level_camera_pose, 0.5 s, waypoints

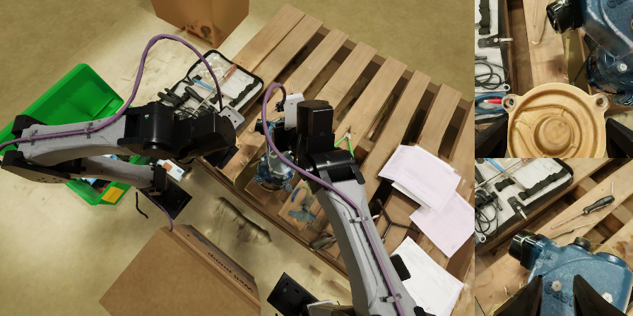R 126 517 269, -15 70 70, 98 0 21, 22. L -35 514 221, 40 83 39, 69 1 -72, 70. Camera 768, 0 95 32, 100 0 0
R532629317485570570598500521022 L491628305540583539569501428070

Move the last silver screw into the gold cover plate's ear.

R525634290462572558584500555023 L491628305540583539569501428060
